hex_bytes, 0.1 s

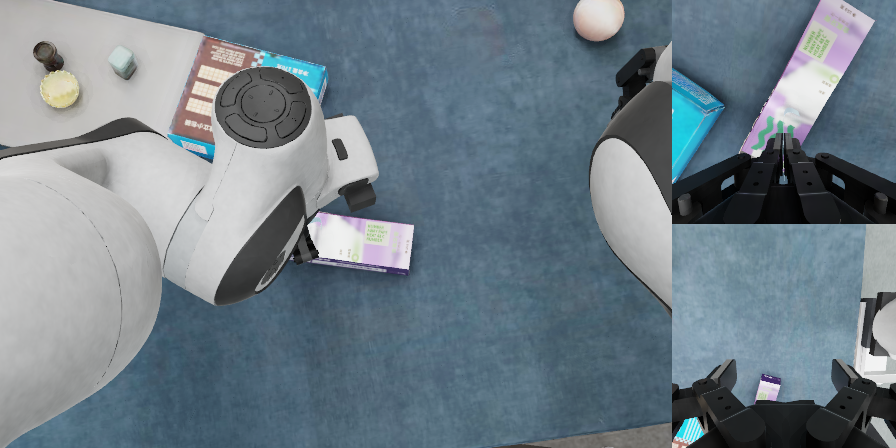R 250 588 199, 3 100 -3, 14 -3 -99, 85. L -50 816 218, 0 100 0, 35 0 -94, 2. Camera 897, 0 97 26, 100 0 0

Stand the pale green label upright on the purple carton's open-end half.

80080080080080080000580C7FA8257FB7FB82FFFD
